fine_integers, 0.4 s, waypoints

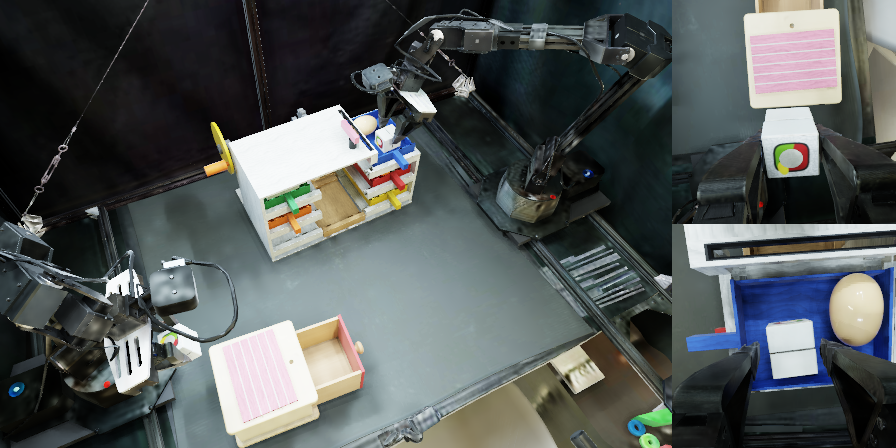R 186 -196 199, 0 40 -92, 100 -2 -1, 47. L -125 315 261, -3 -43 -90, -100 8 0, 37. Camera -447 227 889, 54 -25 -80, -43 -90 0
18603,-19602,19912,-20159,-19759,-4080,4656,-12458,31483,26106,18866,-20483,4327,3704

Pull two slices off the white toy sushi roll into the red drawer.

18139,-19639,19590,-20111,-19825,-3850,4520,-12455,31477,26109,18845,-20493,4326,3055
